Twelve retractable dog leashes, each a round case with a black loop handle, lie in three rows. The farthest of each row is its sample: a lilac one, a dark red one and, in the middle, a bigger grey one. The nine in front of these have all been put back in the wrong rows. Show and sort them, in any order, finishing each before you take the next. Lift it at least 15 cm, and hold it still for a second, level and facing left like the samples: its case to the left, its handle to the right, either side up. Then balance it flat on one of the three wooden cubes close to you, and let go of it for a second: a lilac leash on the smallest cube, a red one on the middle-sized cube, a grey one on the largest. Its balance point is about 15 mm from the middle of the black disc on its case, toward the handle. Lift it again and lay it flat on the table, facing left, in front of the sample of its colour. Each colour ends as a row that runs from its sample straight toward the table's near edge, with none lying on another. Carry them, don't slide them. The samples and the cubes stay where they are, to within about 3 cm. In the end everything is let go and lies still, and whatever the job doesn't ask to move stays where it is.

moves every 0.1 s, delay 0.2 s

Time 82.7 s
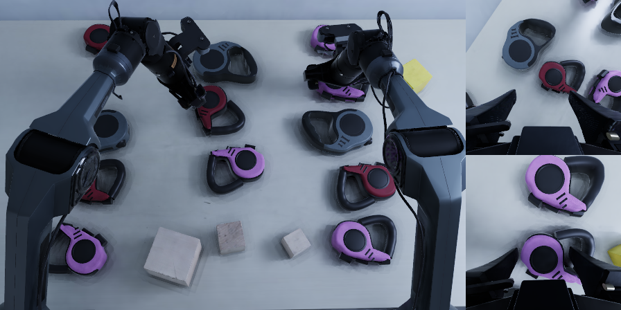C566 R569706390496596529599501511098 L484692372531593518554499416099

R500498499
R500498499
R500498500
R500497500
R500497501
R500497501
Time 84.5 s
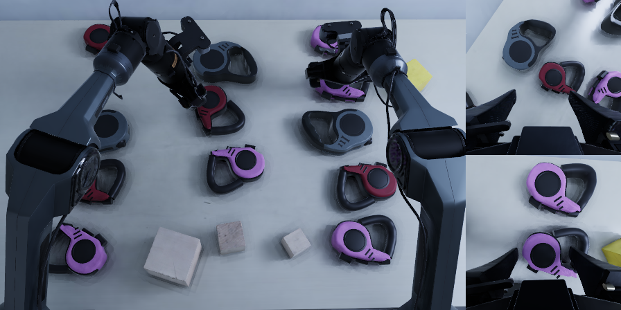C566 R569700389496595530599501511099 L485691373532593519554499416099

R497477472494520502500 L517506493499504501500
R497491467492530502500 L517519496499503501500
R497503463491540501500 L514531500
R498507460492546500500 L512539503
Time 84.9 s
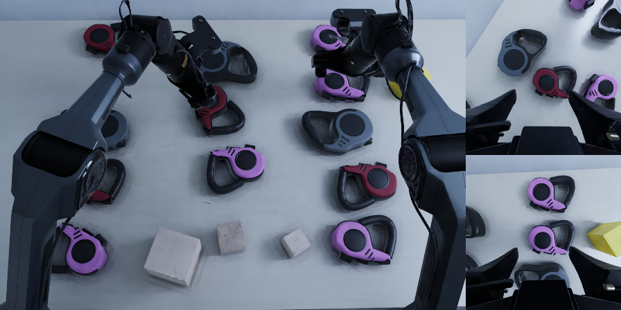C566 R570689383498596529600503497099 L490690371532593518551499414099

R501507460495550499500 L510538505
R503505460498551498500 L509535505
R505502462502551497500 L509527503
R507500463504550496500 L509520503
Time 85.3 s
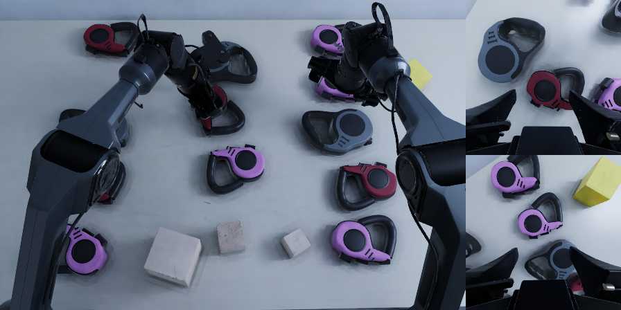C566 R569690370510597521586502448099 L493702372531594517551498414099

R507499469505543495500 L507510502
R507499474505536495500 L506505501
R505499482503523496500 L504501500
R504500487501513496500 L504500500
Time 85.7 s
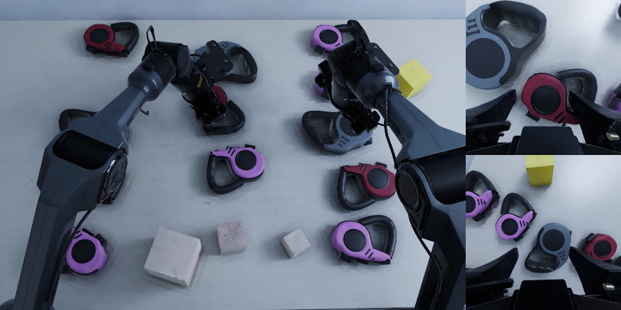C566 R569690358524596517547504412099 L494709372531594516551498414099

R503500492500505497500 L503499500
R502500494499502497500 L503499499
R502500495498500497500 L503500499501502500460
R501500496498500497500 L503500499501502500460
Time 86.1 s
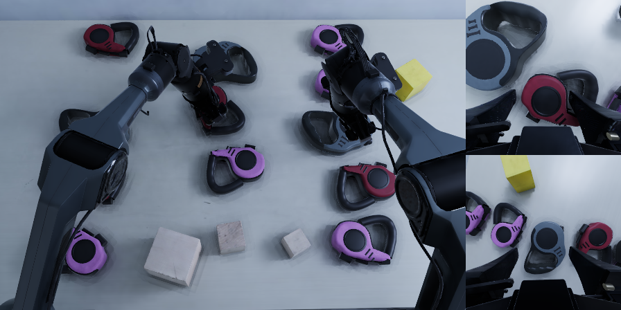C566 R569689354528595516532507406099 L495709373531593517551498414099

R501500496498500497500 L503500499500501500460
R501500497 L501500499500501500460
L501500499500500500460
L501500499500500500460
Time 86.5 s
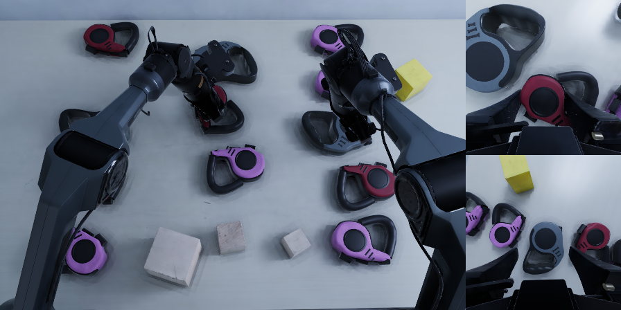C566 R570689353530594516533505406099 L495709373532593517550499414075

hold
hold
hold
hold
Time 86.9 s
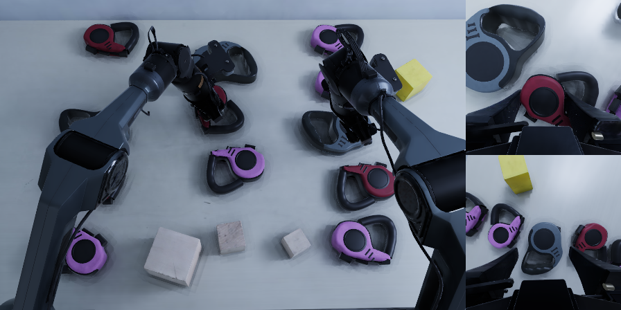C566 R570689353531594515533504406099 L495709373532593517550499413075

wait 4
L499497499
L498494499
L497482500
L496469500
L497457498499497501490
L498446499501494501490
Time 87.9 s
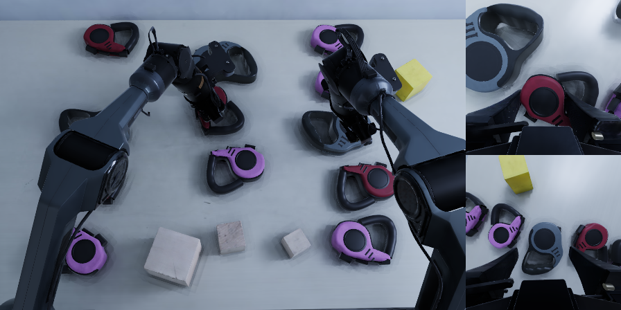C566 R570689353531594515533504406099 L495709372531594516550498413075

L496444491500485502490
L493447483498476504490
L487451472497465504490
L483455465497458505490
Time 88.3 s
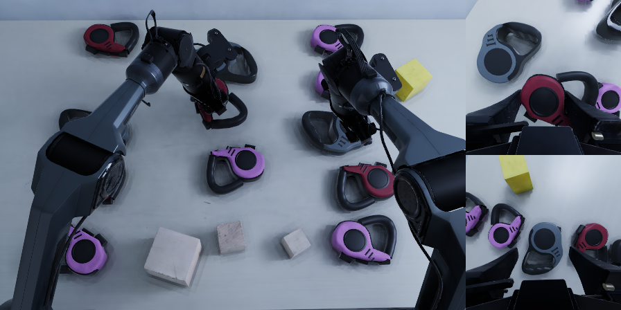C566 R570689353531594515533504406099 L496696369529594517557497418075

L478457461499454504490
L475457461502453503490
L471459462506454501490
L469460463508455500490
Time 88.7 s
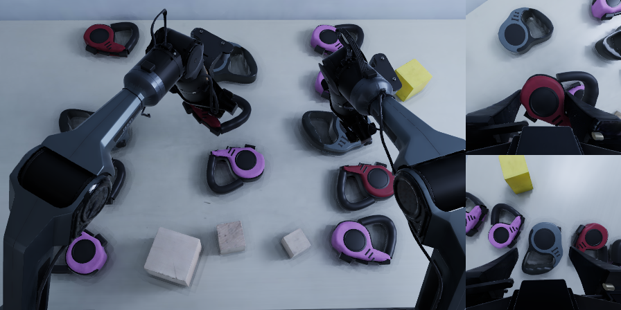C566 R570689353531594515533504406099 L493683356514596522587498450075

L472466471510462499490
L476471478510468498490
L482479489508479499490
L487485497506487499490
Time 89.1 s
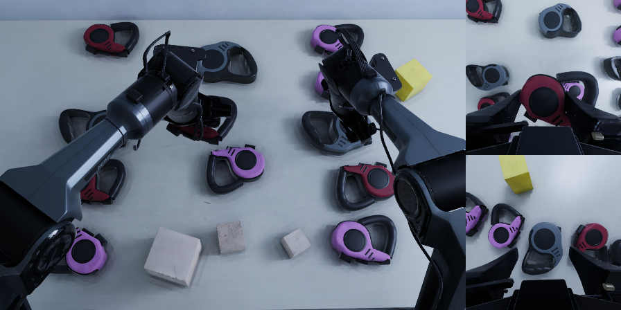C566 R570689353531594515533504406099 L486672344500595531600501494075

L491489503505494500490
L493491504504497500490
L495491505504498500490
L496491506503499500490
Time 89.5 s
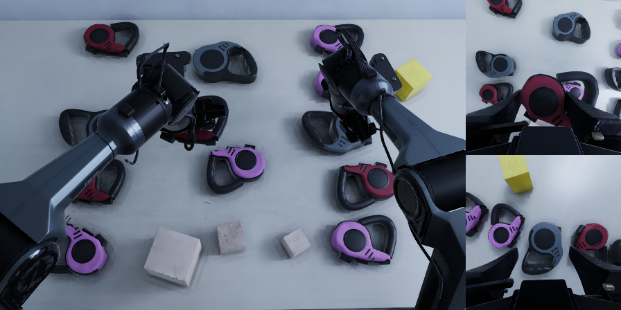C566 R570689353531594515533504406099 L483670341497594534600501508075

L496491506503499501490
L495491506503499501490
L496491506503499500490
L497493504
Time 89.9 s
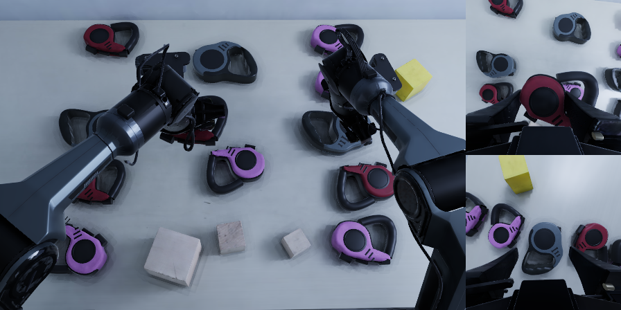C566 R570689353531594515533504406099 L483670341496594535600501508075

L499495503
L499498502
hold
L498501500
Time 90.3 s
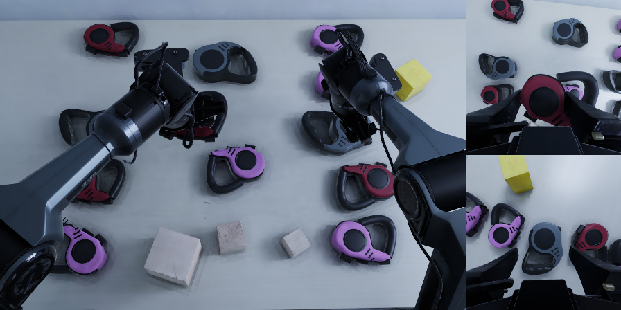C566 R570689353531594515533504406099 L483668342497593537600500508075

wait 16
L503502497500502500490
L506503495499505500490
L519508483498516500490
L531512473498527499490
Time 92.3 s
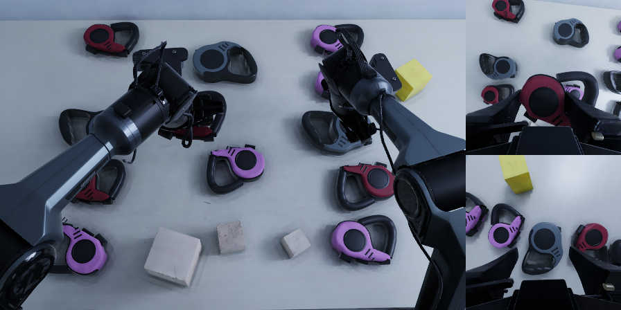C566 R570689353531594515533504406099 L482669342496593536600501509075

L545518456498540498490
L553523444498548497490
L552524436500552497490
L549523433502552497490
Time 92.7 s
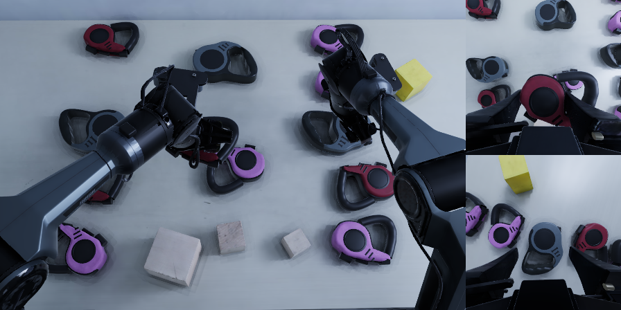C566 R570689353531594515533504406099 L489673331505594533598502479075

L540522437503547496490
L532521442504543496490
L522523457503531496490
L516527470503522496490
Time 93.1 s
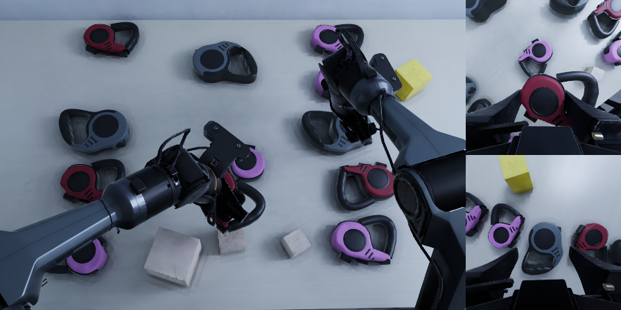C566 R570689353531594515533504406099 L500682308522594524572501431075

L512527485502512496490
L509526494502506496490
L508523498501502497490
L507520499
